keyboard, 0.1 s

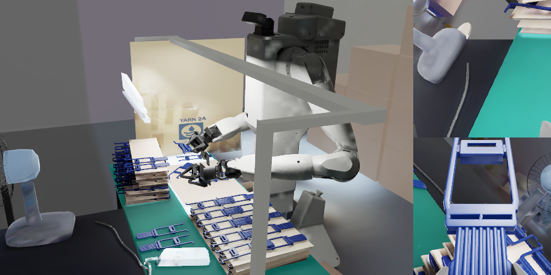R -85 742 1885, -52 1 -85, -66 -63 40, 38. L -85 756 1559, -92 32 24, 40 69 61, 75. Camera 960, 0 34 94, 100 0 0

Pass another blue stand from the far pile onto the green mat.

R> a3 r2 s12 i2 q2 j2 x26 L> d5 r5 w6 k2 e3 j1 z2
